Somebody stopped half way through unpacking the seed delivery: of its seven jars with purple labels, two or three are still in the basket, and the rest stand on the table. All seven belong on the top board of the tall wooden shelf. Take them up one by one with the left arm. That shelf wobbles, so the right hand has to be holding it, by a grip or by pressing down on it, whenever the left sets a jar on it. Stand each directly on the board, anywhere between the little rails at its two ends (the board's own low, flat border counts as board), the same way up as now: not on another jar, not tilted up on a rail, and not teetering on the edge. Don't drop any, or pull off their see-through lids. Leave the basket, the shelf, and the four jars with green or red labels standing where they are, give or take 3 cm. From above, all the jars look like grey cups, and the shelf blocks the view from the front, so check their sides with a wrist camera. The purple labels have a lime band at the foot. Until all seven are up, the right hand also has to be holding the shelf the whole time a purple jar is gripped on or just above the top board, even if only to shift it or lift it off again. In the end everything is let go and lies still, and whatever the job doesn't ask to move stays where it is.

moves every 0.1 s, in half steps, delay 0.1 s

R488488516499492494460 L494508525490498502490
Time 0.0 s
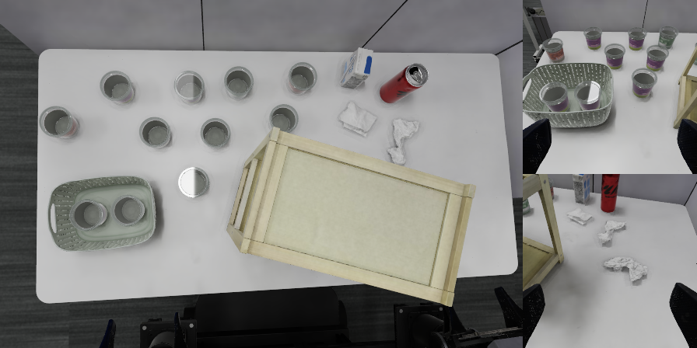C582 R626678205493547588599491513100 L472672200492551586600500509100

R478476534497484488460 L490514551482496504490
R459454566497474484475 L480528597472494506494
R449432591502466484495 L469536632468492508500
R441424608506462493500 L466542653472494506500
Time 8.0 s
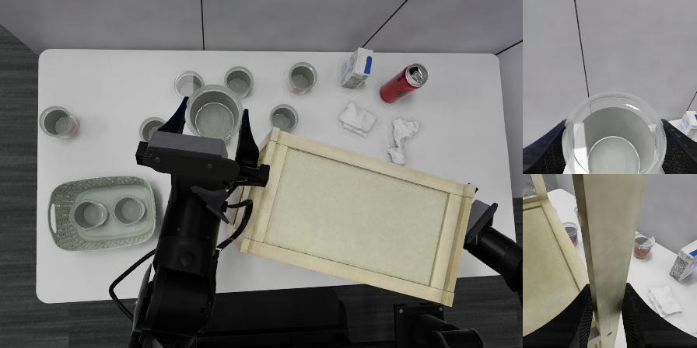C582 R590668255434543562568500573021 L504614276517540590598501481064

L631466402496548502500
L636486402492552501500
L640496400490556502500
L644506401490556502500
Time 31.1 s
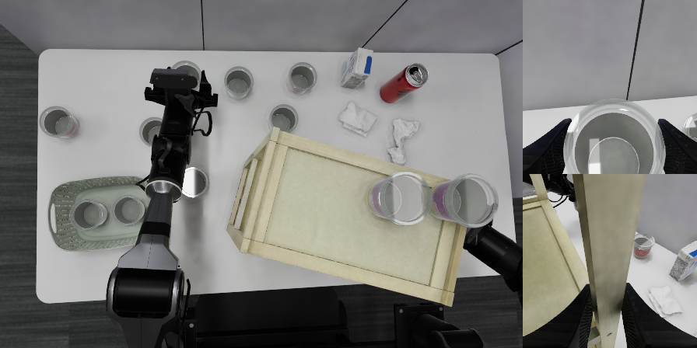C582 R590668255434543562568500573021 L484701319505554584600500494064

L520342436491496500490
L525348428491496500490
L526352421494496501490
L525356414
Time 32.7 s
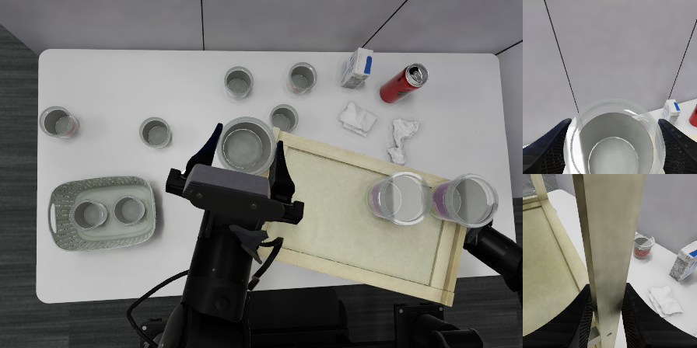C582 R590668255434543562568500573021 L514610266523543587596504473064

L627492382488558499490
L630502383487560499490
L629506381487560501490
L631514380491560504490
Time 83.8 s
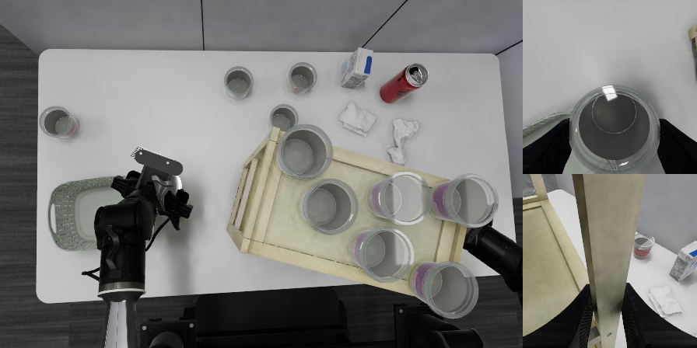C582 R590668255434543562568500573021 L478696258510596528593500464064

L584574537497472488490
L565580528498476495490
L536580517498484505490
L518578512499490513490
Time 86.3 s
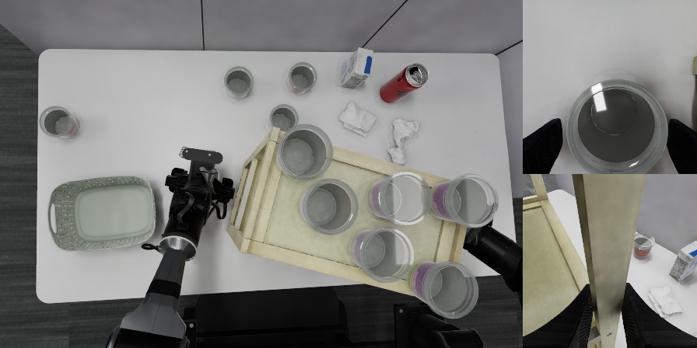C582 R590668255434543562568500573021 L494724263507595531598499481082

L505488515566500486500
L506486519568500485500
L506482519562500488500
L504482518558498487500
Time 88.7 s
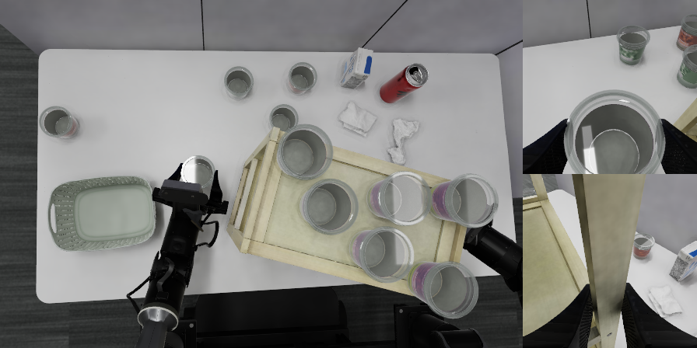C582 R590668255434543562568500573021 L491697266514557581599500483064

L469346466496486502490
L473344459498486501490
L481344452503490501490
L485344447505492502490
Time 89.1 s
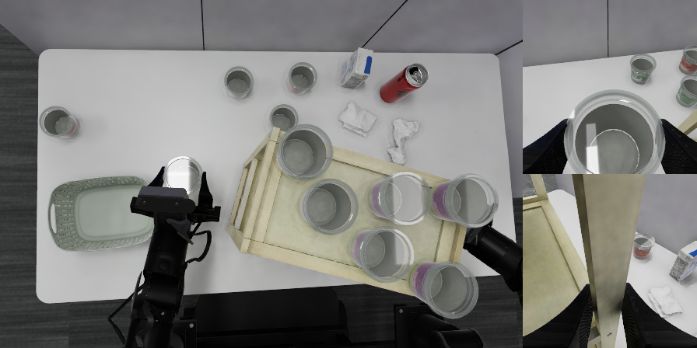C582 R590668255434543562568500573021 L486668261507558581600500491064

L496346443508498503490
L502346440510500502490
L512348438513504501490
L520348436516508497490
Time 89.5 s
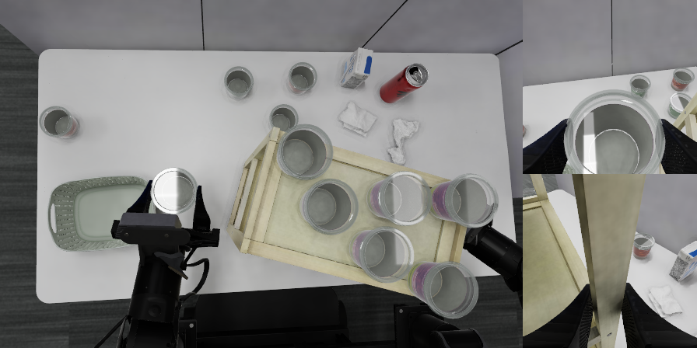C582 R590668255434543562568500573021 L487646254507554584600503491064

L533354433517516494490
L543356430518522492490
L565374425515534489490
L580390420510544489490
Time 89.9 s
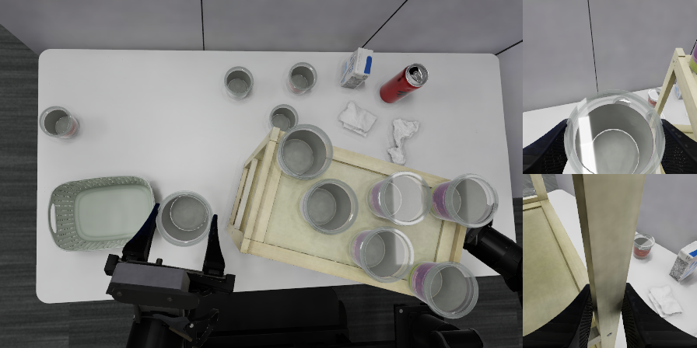C582 R590668255434543562568500573021 L494622244518545588598501479064

L593432423500552496490
L601468427490556502490
L585496445487548506490
L567510459488536508490
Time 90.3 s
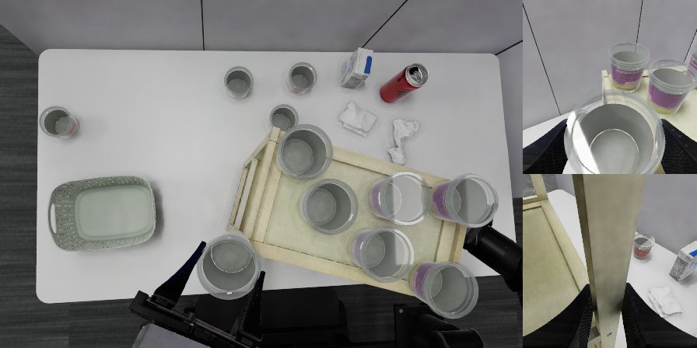C582 R590668255434543562568500573021 L509609232543542580588499453064

L540510478491522504490
L520504487495510502490
L508498494
L501496497
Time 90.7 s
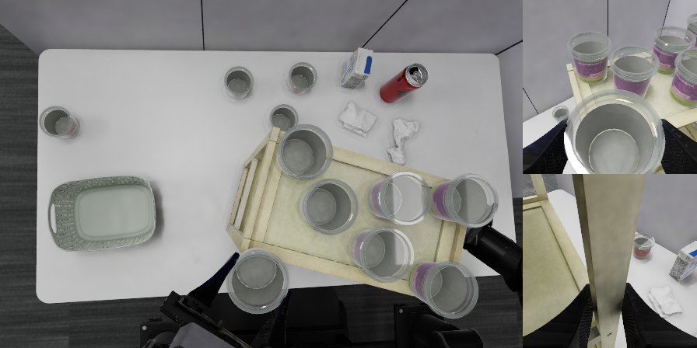C582 R590668255434543562568500573021 L515611228551547572582499442064

L499496498
hold
L500496500
L500496500
L500496500
L500496500
L500496500
L500496500
hold
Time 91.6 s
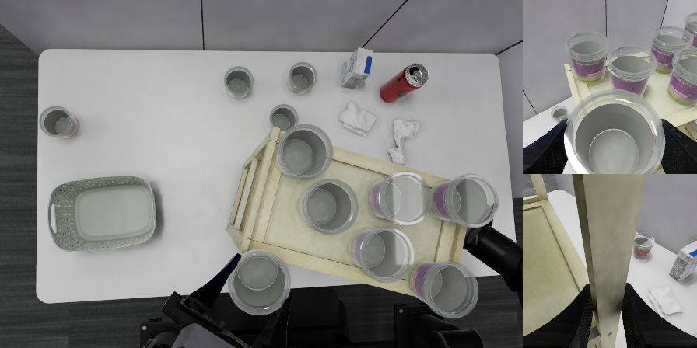C582 R590668255434543562568500573021 L516611228551547572582499442064

hold
hold
hold
L510502513
L520502526496500502490
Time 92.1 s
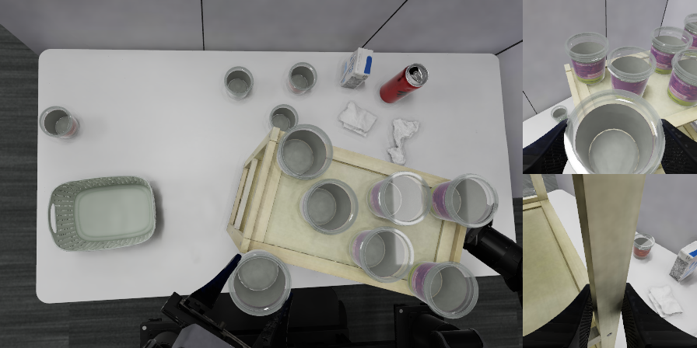C582 R590668255434543562568500573021 L516611228551547572582499442064

L529508540495498504490
L534514546495498504490
L529524540494498505490
L522528534494498505490
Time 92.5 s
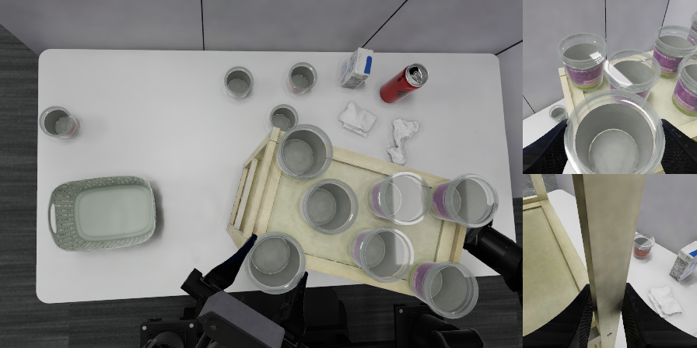C582 R590668255434543562568500573021 L522615235549553569582500442064

L512524523496498502490
L507520515498498501490
L504518509
L503516507498500501490
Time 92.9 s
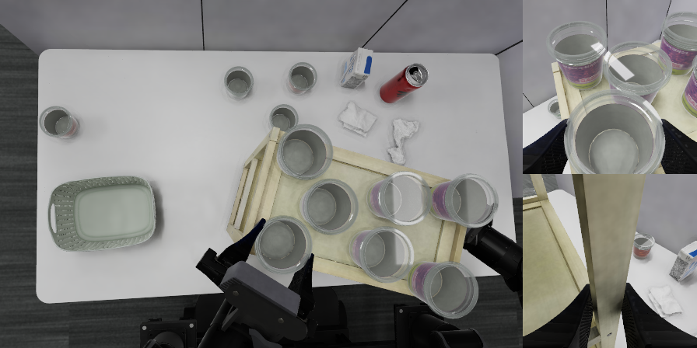C582 R590668255434543562568500573021 L523618238547556568582500443064

L502508505500500500516
L500508504498500501516
L500508504498500501510
L500508504
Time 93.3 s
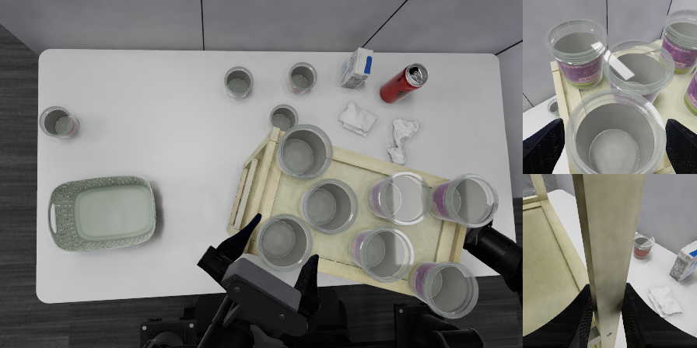C582 R590668255434543562568500573021 L523619238547556568582500443078

L501506502
L501506502
L493492490503502497500
L486478478506502495500
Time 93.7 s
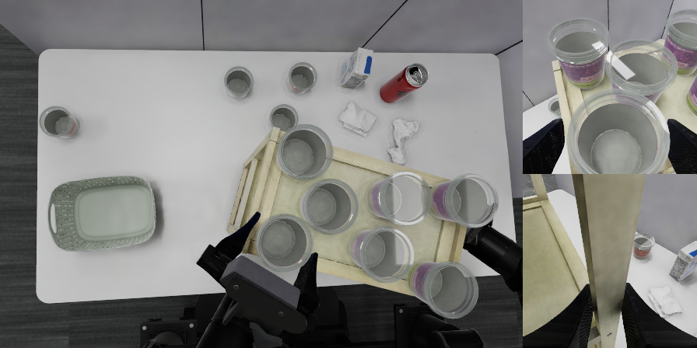C582 R590668255434543562568500573021 L523619239547556568583500444078

L469454455512504488500
L453432433519504483500
L447428425520506482500
L449434424519506483500
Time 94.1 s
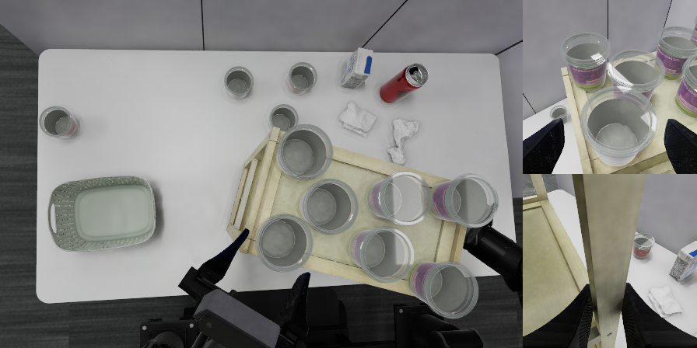C582 R590668255434543562568500573021 L518611232551548572582499443078

L461452441514506487500
L471468456509504491500
L485482472505504496500
L491492484
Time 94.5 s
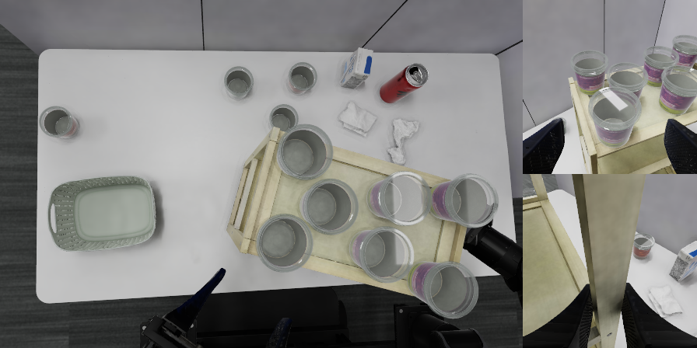C582 R590668255434543562568500573021 L512603224555539574581497441078

L496496491
L497498493
L497496493
L497496493
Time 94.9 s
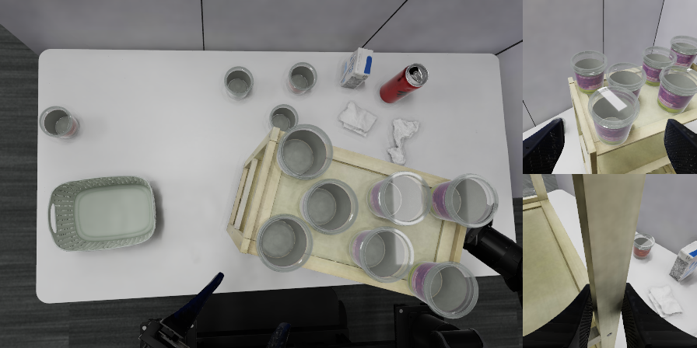C582 R590668255434543562568500573021 L512603223556538574580497441078

L497496493
L497498493
L497498493
L497498493
L498498495
L498498495
L496500495
L496498495
L496498495
L497498497
L498498496
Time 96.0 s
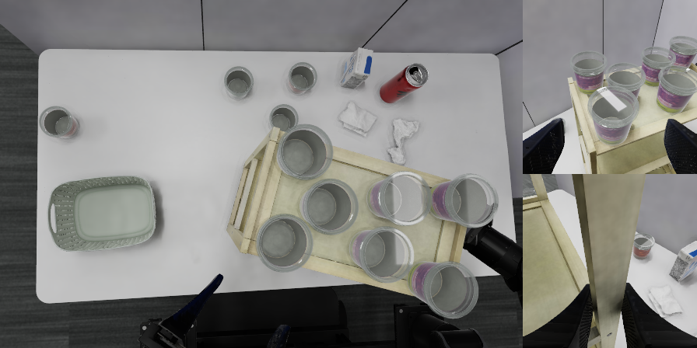C582 R590668255434543562568500573021 L512603223556538574580497441078

L498498495
L498498495
L498498496
R502498499500500500540 L498498495
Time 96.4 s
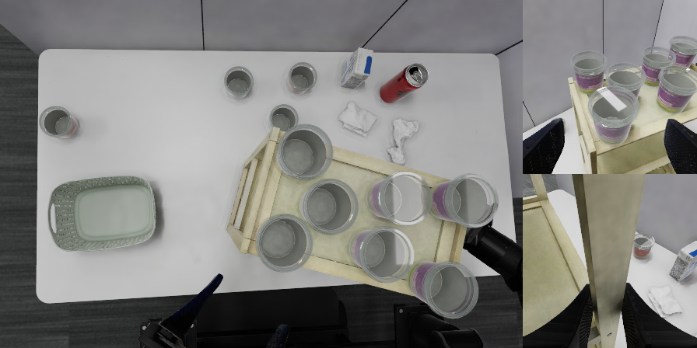C582 R590668255434543562568500573021 L512603223556538574580497440078

R503496497500500500540 L496498495
R511488491501500502538 L497498497
R517480484502502504518 L497498497
R528464470502500505506 L497498497
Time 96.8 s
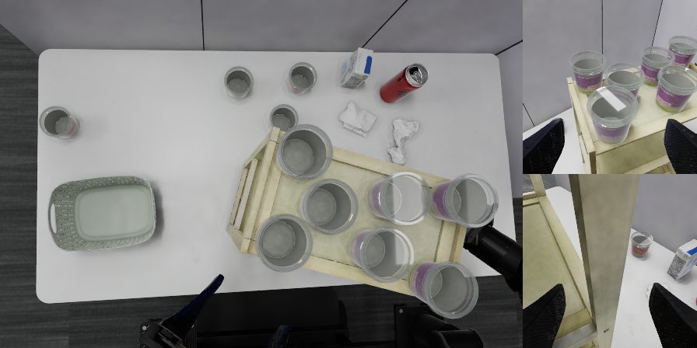C582 R592669255435543562568498573069 L512603223556538573580497440078

R535452456502498505500 L498498495
R534450454502498505500 L497498497
R531450456502498505500 L497498497
R520458467502498505500 L497498497
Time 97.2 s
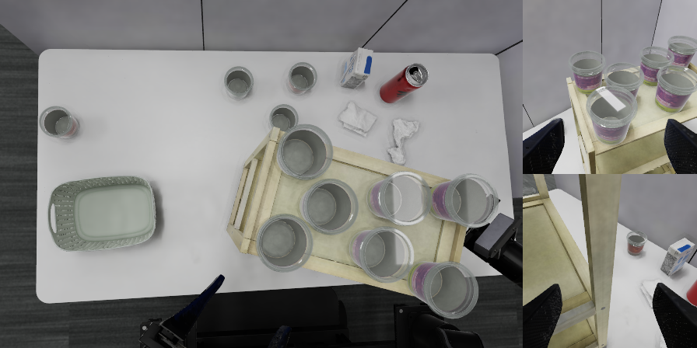C582 R598664249435542563569498573072 L512603223556538573580497440078

R513464475 L495498498
R504472485 L495498498
R500476491 L497498497
R497478493 L498498495
